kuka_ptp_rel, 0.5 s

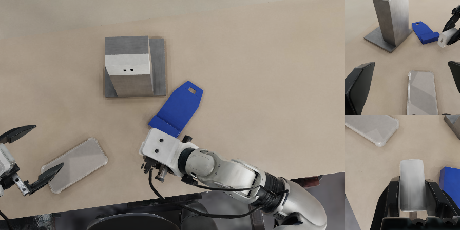R joints -32 -43 33 -39 51 65 0, 229 -1 51, 31 63 -71, 90 -44 0, 23. L joints 10 50 34 -28 -35 32 -66, 232 183 144, 55 -75 -37, -82 -57 -5, 81. Camera 81 -36 935, 24 -1 -97, -6 -100 0

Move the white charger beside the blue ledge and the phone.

R: PTP_REL {A1 -5.40, A2 1.97, A3 10.66, A4 5.19, A5 -7.50, A6 -6.53, A7 7.79}
R: GRIP(0.0)
